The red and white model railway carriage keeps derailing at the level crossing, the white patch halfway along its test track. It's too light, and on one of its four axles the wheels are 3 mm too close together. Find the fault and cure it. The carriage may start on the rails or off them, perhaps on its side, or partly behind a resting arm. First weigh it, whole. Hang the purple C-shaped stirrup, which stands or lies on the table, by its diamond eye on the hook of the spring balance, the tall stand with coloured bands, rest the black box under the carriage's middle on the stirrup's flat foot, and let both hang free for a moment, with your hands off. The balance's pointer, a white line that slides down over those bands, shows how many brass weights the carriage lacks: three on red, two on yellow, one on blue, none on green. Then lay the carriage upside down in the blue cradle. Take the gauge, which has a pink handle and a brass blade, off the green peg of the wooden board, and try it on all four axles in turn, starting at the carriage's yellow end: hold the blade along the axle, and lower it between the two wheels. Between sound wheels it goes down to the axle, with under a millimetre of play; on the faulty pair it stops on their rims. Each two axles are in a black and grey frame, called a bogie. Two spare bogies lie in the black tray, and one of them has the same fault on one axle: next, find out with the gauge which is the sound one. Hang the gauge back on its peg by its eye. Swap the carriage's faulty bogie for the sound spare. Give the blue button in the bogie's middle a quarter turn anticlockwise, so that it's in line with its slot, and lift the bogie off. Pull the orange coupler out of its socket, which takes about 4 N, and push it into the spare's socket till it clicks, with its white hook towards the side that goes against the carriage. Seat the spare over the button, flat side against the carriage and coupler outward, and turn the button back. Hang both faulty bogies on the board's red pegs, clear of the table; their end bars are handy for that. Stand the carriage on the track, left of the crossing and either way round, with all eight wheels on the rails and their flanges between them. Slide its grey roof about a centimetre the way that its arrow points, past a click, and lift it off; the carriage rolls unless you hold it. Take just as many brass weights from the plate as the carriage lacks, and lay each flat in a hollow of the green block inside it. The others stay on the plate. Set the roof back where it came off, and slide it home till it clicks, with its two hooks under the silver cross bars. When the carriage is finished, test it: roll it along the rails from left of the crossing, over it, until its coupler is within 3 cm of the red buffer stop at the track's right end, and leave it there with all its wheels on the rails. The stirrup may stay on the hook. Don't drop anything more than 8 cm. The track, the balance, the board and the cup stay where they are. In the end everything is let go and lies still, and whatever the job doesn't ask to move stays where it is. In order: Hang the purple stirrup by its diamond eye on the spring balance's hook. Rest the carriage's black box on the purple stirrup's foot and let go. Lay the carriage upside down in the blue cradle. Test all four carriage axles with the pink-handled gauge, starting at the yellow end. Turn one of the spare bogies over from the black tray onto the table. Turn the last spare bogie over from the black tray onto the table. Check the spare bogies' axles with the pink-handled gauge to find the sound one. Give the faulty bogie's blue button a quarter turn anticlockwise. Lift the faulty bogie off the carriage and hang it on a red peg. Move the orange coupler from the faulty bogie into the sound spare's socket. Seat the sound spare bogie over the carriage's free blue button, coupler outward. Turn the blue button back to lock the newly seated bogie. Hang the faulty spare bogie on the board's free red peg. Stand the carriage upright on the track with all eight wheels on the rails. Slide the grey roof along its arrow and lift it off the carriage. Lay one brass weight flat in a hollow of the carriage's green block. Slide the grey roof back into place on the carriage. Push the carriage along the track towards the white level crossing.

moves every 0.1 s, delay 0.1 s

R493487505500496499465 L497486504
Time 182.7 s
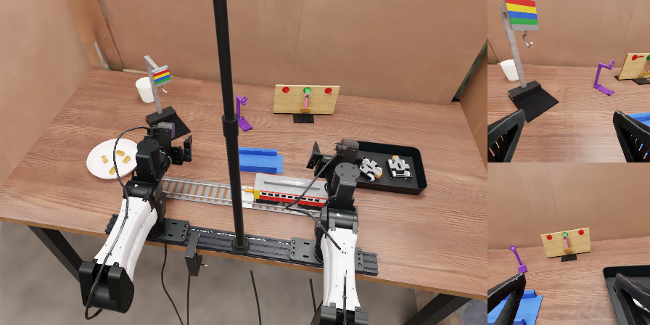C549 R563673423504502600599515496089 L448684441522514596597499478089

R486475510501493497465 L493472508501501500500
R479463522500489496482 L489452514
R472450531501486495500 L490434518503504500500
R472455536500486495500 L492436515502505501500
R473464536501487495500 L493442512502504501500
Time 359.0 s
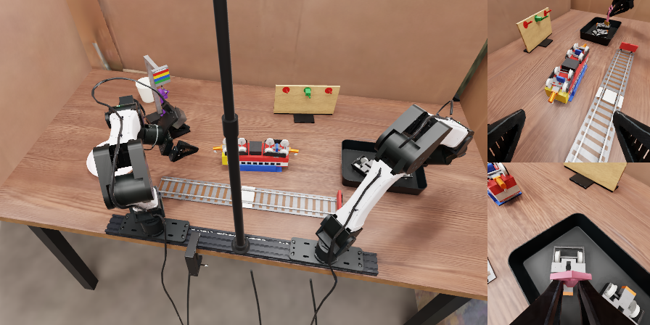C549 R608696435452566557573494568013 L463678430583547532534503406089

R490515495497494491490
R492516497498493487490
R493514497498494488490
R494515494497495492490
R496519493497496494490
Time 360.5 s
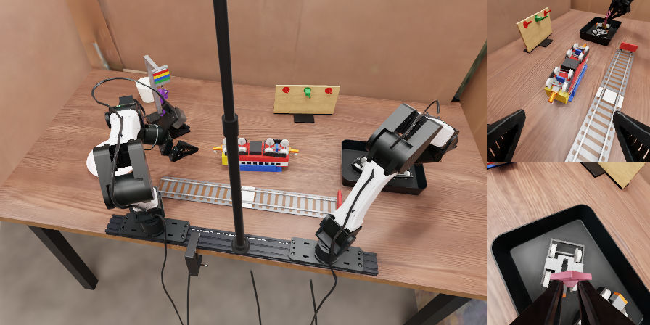C549 R606702435460574554563479575013 L463678430583547532534503406089

R499502499
hold
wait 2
R499503500500502500490
R498506500500503500490
R497506500500504501490
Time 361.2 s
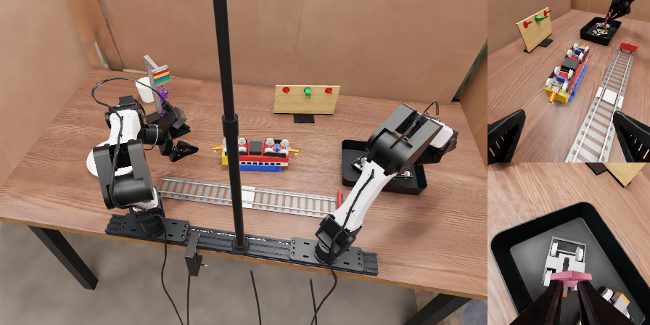C549 R606704435460574554562478575013 L463678430583547532534503406089

R497505500499504501490
R498506499499504501490
R499506499498503502490
R499506498498502502490
R500506498497502502490
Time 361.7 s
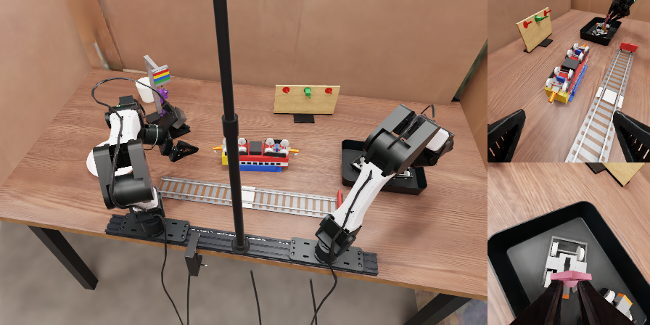C549 R605705435462574556564476573013 L463678430583547532534503406089

R500506498497502502490
R500506498497502502490
R500506498497502502490
R500505498498502502490
R500505498
R500505498
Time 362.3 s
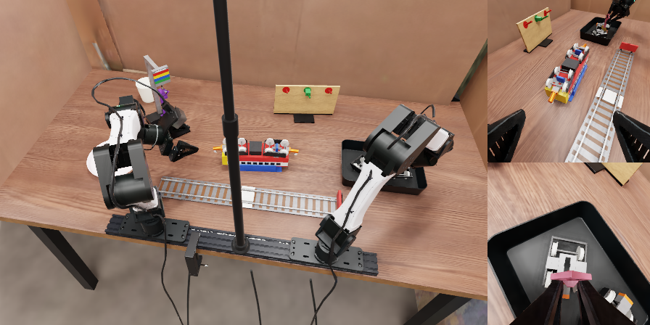C549 R605705435462573556565478573013 L463678430583547532534503406089

R500505498
R500505498
R500505498
R500505497
R500505498
R500505498
R498505498498500501490
R496506498497501502490
R496506498496503503490
R496505498496504504490
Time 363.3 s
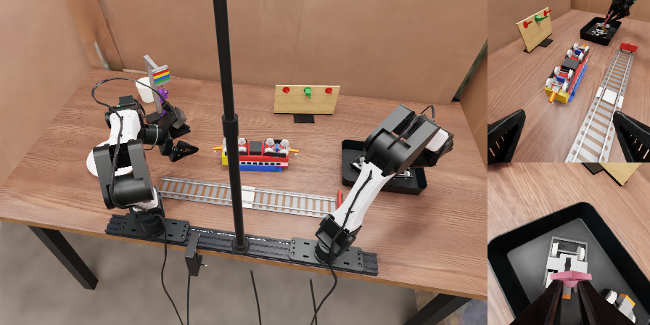C549 R605705436462572557567479571013 L463678430583547532534503406089

R497505497494506505490
R498505497493508506490
R500505498492509506490
R500506499492509506490
R500507499492508504490
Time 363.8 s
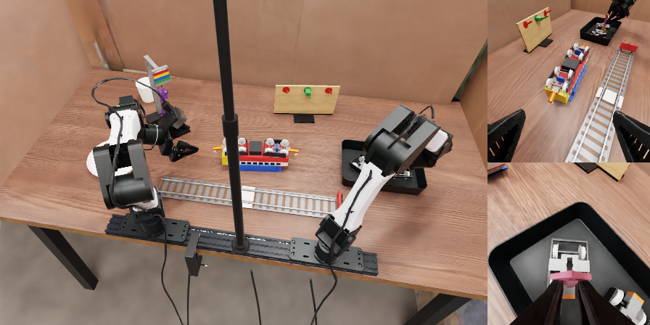C549 R604705436461572557574488566013 L463678430583547532534503406089

R500509499493507503490
R501510498493506501490
R502512497493505500490
R502512495493503498490
R502512495493502498490
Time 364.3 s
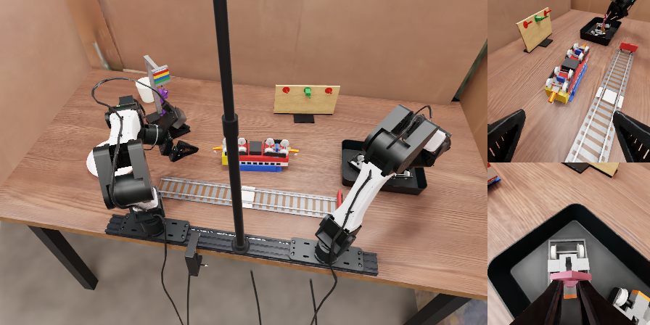C549 R604705438462571559580493560013 L463678430583547532534503406089

R503512493493501497490
R503512493494500496490
R503512493494500496490
R503512493494500496490
R503512493494500496490
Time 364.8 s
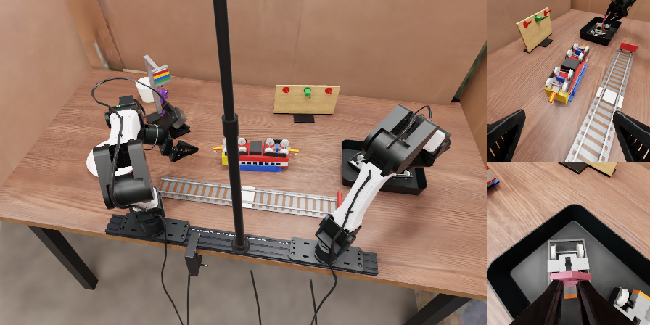C549 R604705438462571559580494559013 L463678430583547532534503406089

R503512493494500496490
R502493500499498498490
R500475508503497499490
R501474508502496499490
R504473509502496497490
R506476509502497497490
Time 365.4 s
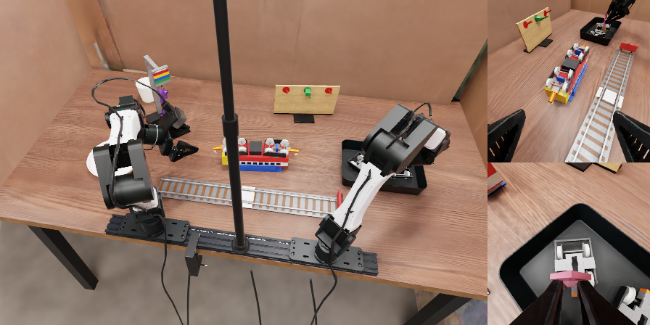C549 R603703436460573555580499560013 L463678430583547532534503406089

R505479508501497497490
R505482509502497497490
R506484510504497497490
R506485511505498497490
R506485511506498497490
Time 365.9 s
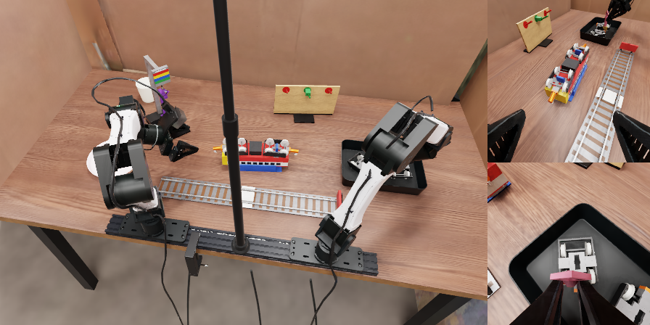C549 R603702436459576550579503561013 L463678430583547532534503406089

R505484511506498497490
R505484511507498497490
R503486509506498498490
R501490506505498499490
R500492505504499500490
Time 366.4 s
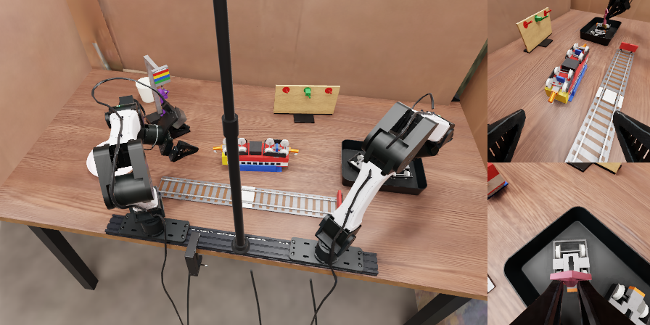C549 R604699438460575552579499562013 L463678430583547532534503406089

R499495503
R499497501
R499498500
hold
hold
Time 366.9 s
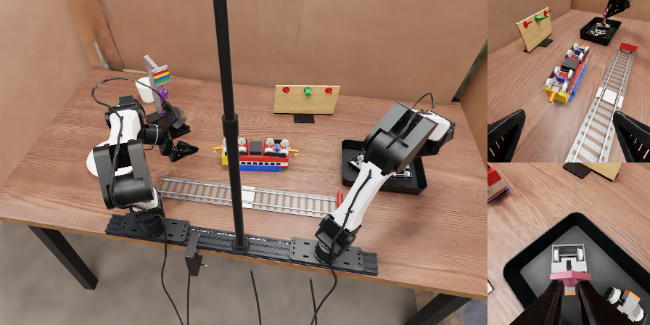C549 R604698438459574554578498562013 L463678430583547532534503406089

hold
R491494506501503500490
R482489512501507500490
R471486520501511502490
R466488522499515505490
R468494521497517508490
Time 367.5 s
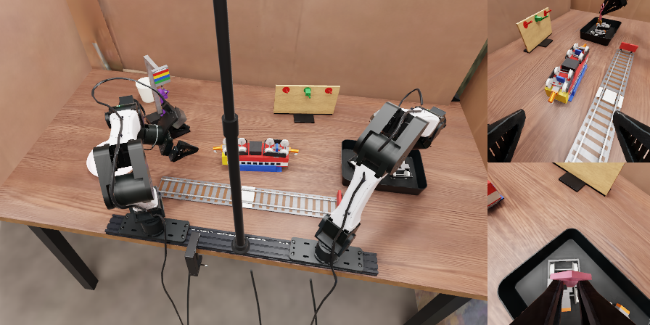C549 R597692447465571561580488559013 L463678430583547532534503406089

R470500520495519510490
R472502520494520509490
R473503521494521509490
R484505510493518507490
R486508511493519507490
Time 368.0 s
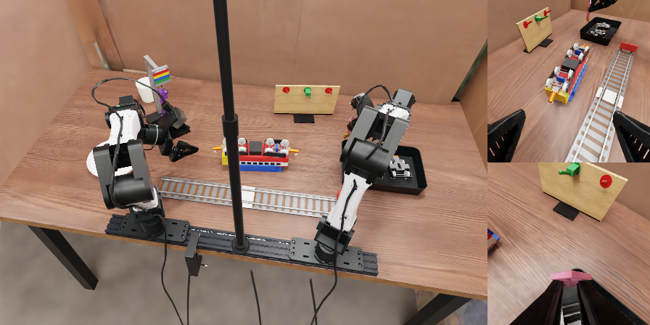C549 R583687459469567568588492548013 L463678430583547532534503406089

R486509516495520505490
R478507522496521505490
R487508512495518504490
R493509514495519504490
R495510520497520502490
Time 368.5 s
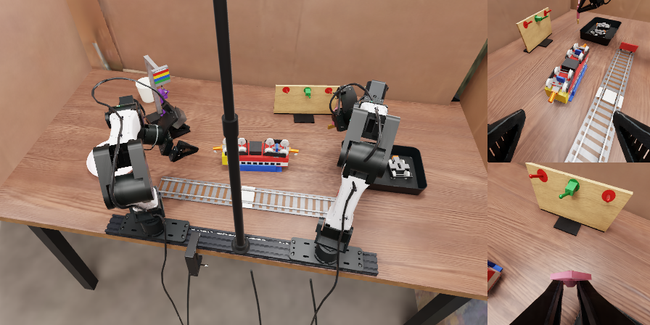C549 R574686468476566572594496535013 L463678430583547532534503406089

R488511528498520502490
R493515522496518503490
R494518523496520503490
R494513528499522501490
R488510532500522501490
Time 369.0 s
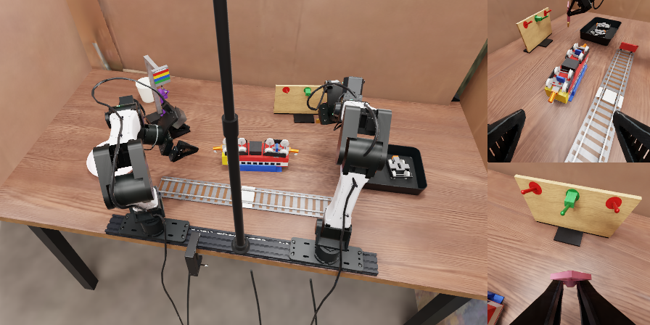C549 R564689478484565574597499522013 L463678430583547532534503406089

R495508525500520501490
R502509524500519500490
R506508523500517499490
R505508523501515499490
R505507519501514499490
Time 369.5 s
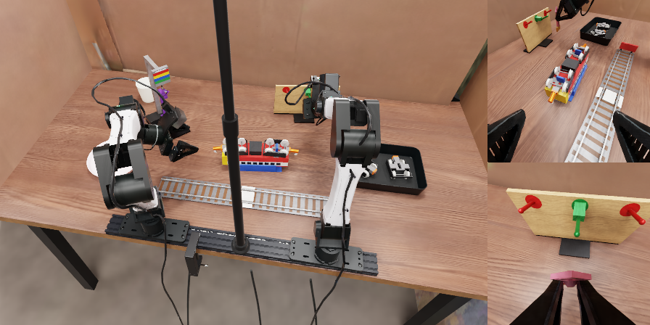C549 R557692487492565575599501510013 L463678430583547532534503406089

R506506517501513499490
R508503513501511499490
R510503512501509498490
R511504512501508498490
R510506513501507498490
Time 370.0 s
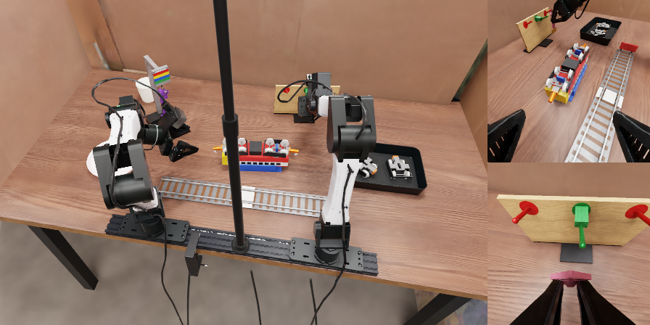C549 R556693491496565576600501505013 L463678430583547532534503406089

R509507512501507498490
R509507512501507498490
R509504510501506498490
R509503508501506498490
R509501506501506498490
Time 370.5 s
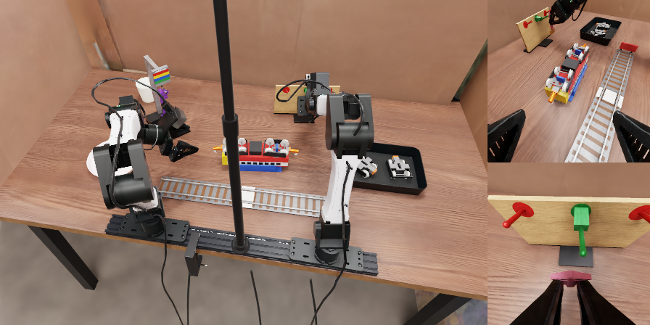C549 R556695493496566575600501504013 L463678430583547532534503406089

R509502506501506498490
R510502506501506498490
R509502505501506498490
R508502503500505498490
R506501502500504499490
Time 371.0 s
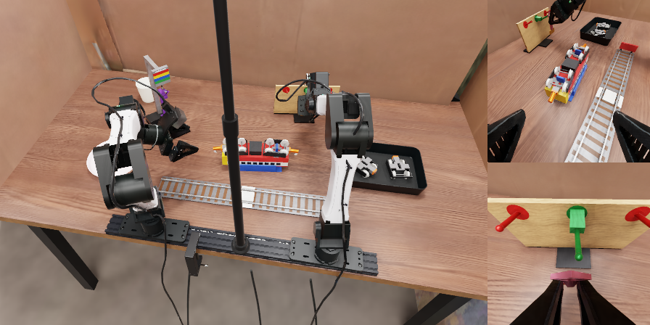C549 R557696494500565576600500500013 L463678430583547532534503406089

R503500502
hold
hold
hold
hold
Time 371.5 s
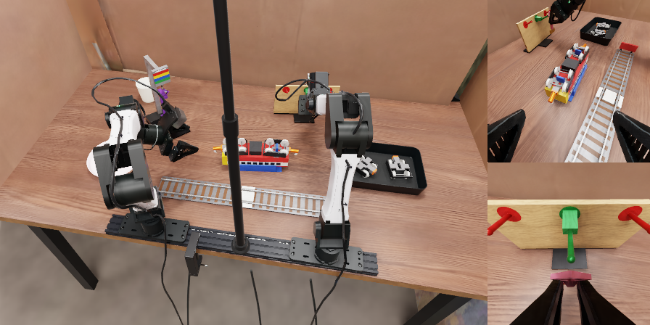C549 R558696495502565576600499498013 L463678430583547532534503406089

R500501503
R501502507500500499490
R501503508
R501504507
R501504507
R501504508
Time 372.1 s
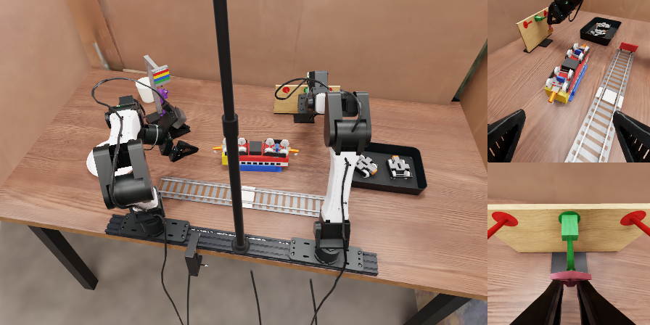C549 R559697498503565576600499497013 L463678430583547532534503406089

R500505510
R501506512
R501507513
R501508514
R501508511
